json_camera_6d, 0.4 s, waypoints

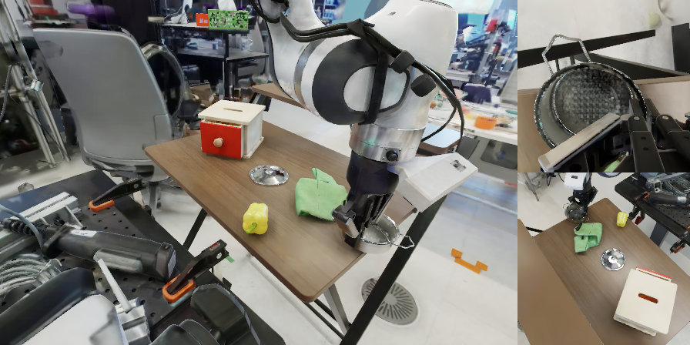R 165 113 473, -4 86 51, -80 28 -53, 8. Camera 355, 4 -86 -51
{"arm": {"position": [0.165, 0.113, 0.473], "rotation": [0.603, 0.424, -0.675, -0.797, 0.283, -0.534], "gripper": 0.008}}

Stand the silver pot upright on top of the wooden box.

{"arm": {"position": [0.162, 0.038, 0.440], "rotation": [0.603, 0.425, -0.675, -0.797, 0.279, -0.536], "gripper": 0.000}}
